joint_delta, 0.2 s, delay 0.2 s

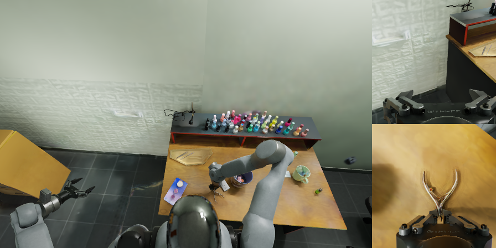R joints 46 68 -120 115 -34 24 -29, 339 -153 21, -1 0 -100, -50 86 0, 10. L joints 135 -39 -113 -91 -41 24 75, 307 589 284, 73 -39 -57, -47 -88 0, 102. Camera -69 2 1272, 62 2 -78, 0 -100 -3

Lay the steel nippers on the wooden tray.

R573471521536536550485490
